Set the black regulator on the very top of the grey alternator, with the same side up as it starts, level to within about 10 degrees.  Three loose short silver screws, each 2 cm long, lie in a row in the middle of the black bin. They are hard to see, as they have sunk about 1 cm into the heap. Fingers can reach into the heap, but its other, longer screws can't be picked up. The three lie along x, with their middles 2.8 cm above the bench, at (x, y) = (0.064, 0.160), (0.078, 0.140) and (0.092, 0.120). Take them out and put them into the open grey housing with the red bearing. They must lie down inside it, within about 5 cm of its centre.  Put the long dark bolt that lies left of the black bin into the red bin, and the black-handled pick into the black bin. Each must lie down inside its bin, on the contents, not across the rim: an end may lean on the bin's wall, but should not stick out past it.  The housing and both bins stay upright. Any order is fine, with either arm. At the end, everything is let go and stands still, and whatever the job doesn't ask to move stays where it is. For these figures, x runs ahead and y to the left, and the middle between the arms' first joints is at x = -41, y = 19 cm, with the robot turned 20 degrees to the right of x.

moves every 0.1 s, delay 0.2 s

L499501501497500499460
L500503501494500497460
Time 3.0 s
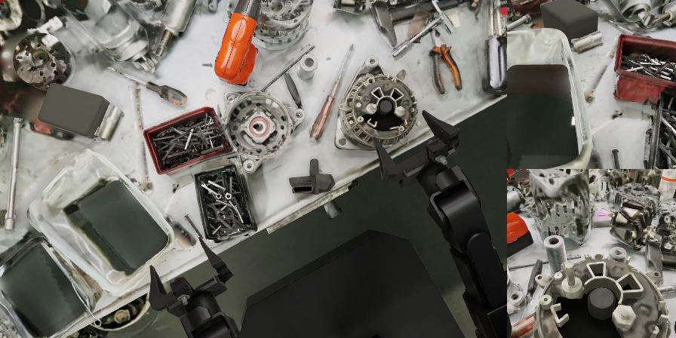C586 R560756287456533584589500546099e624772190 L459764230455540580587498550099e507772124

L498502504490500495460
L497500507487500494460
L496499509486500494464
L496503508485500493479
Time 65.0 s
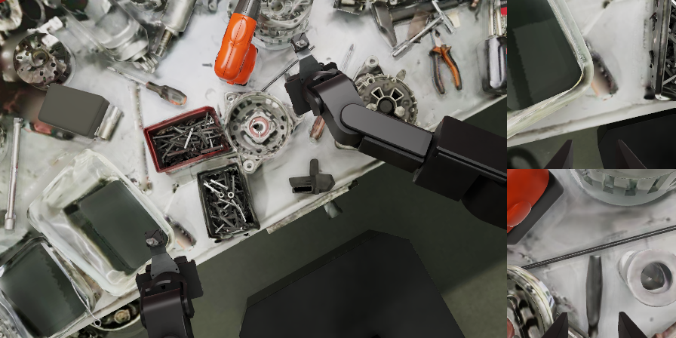C586 R517781313475591534590509543030e596722265 L458765226491594533597500524025e432700144

R499505497
R498505497
R498504496
R498504497
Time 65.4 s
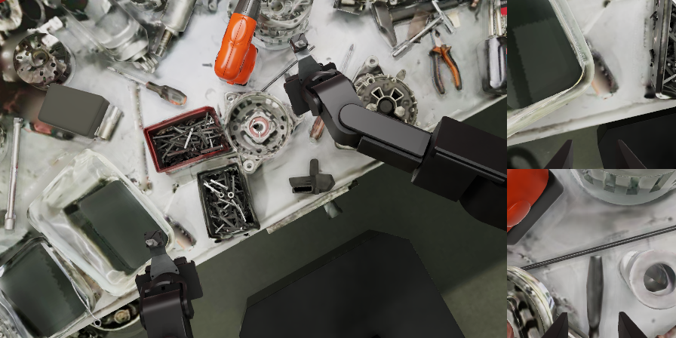C586 R517782313475591534590509543030e595722264 L458765225492594533597500524025e432700143

R498504497
R498502498
hold
hold
hold
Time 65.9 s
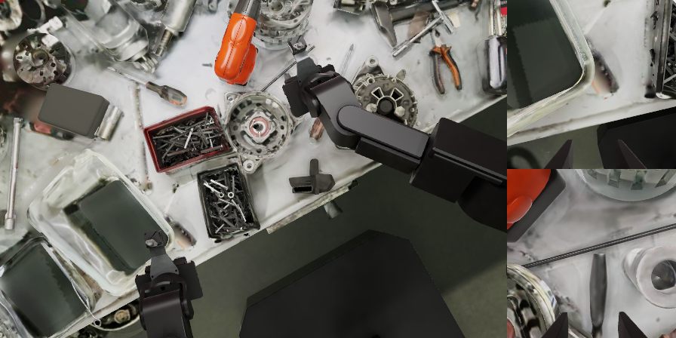C586 R516783312475591533590509543030e595723264 L458765225492594533597500524025e432700143

R500509500
R499517499
R501526498
R501526498
R503517500
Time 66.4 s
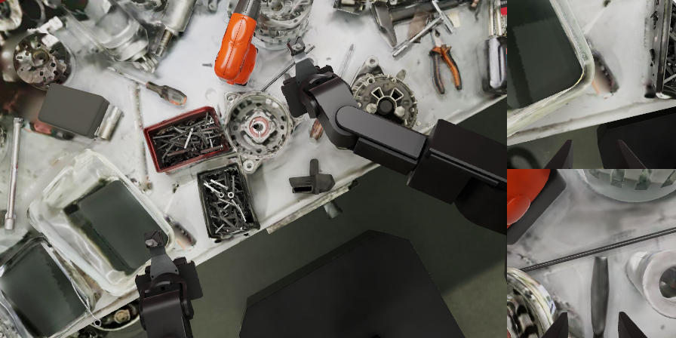C586 R516788312474590534589509544030e593724263 L458765225492594533597500524025e432700143

R502513500
R501512501
R500512499
R501512499
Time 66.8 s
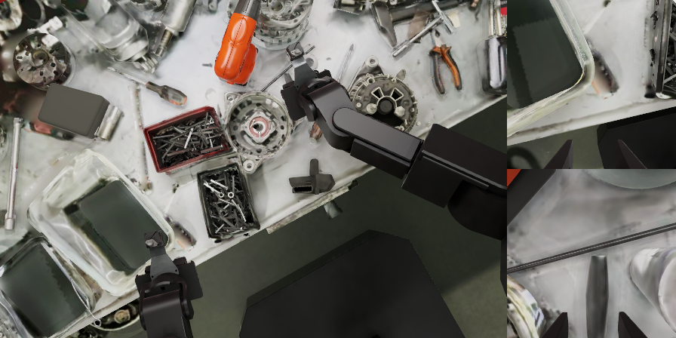C586 R516793312474590534590509543030e592727261 L458765225492594533597500524025e432700143

R501509500
R501508500
R501507500
R500507499
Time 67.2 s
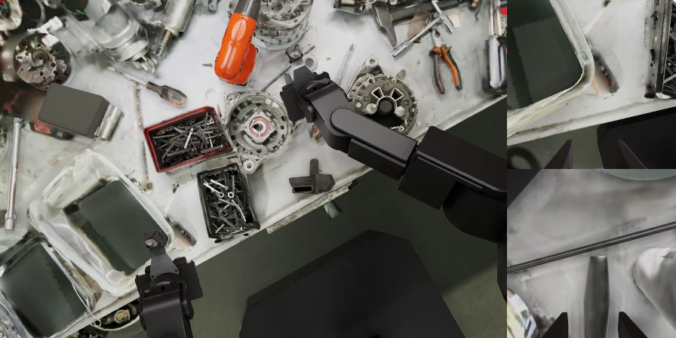C586 R516797312475591534590509543030e590728260 L458765225492594533597500524025e432700143

R500508500
R500506499
R501504499
hold
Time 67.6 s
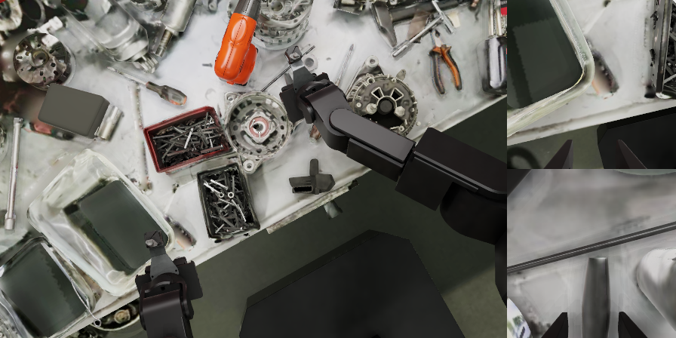C586 R516800312475591534590509543030e589728260 L458765225492594533597500524025e432700143

hold
hold
hold
R500500500500500501477
R500500500500500501477
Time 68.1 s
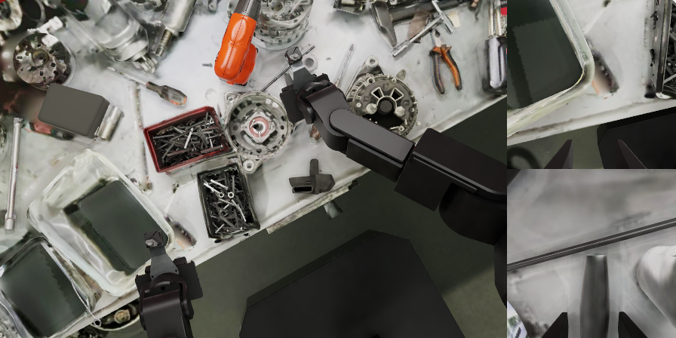C586 R516800312475591533590509543030e589729260 L458765225492594533597500524025e432700143

R501500500500500500488
R501500500500500500491
R501500500500500500491
R501500500500500500491
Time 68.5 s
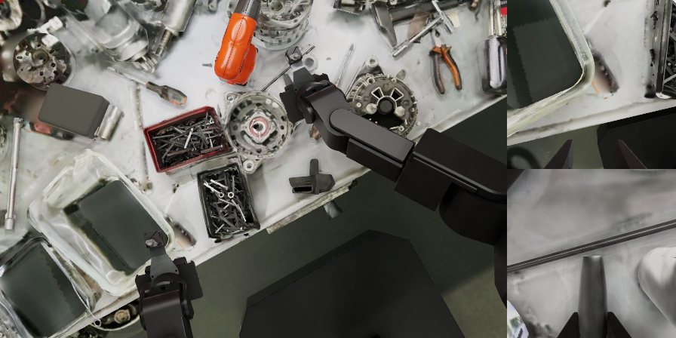C586 R516800312474591534590510543016e589729260 L458765225492594533597500524025e432700143

R504500505
R508499510
R508497510
R509495510
R509489510
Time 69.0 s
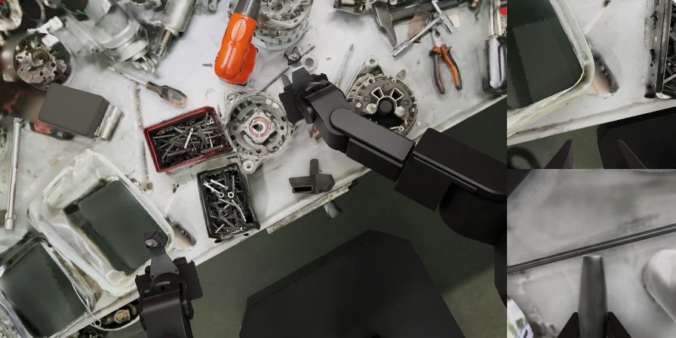C586 R515800312473590533589511544017e589728260 L458765225492594533597500524025e432700143

R508483509
R506476510
R501470509
R497473509503499502490
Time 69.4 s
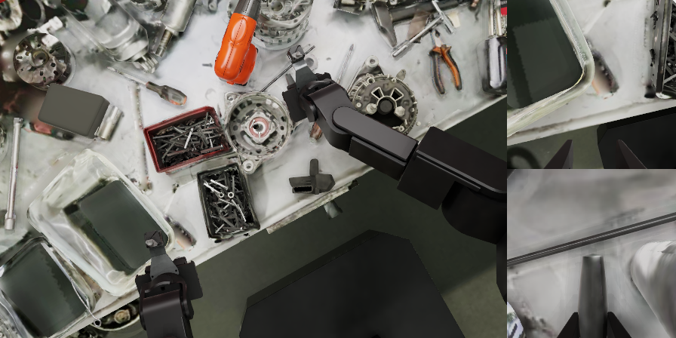C586 R518799312476592531590510542017e591728260 L458765225492594533597500524025e432700143

R497480510503499502490
R500488509
R502490509
R502490509
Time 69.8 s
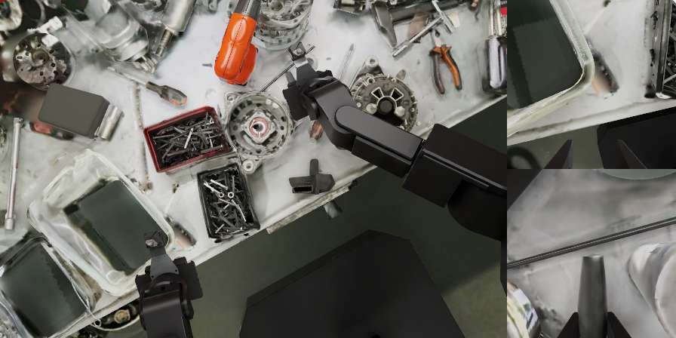C586 R517794312474591531590511543017e592727262 L458765225492594533597500524025e432700143

R502490509
R501491508
R500494505
R500498501
hold
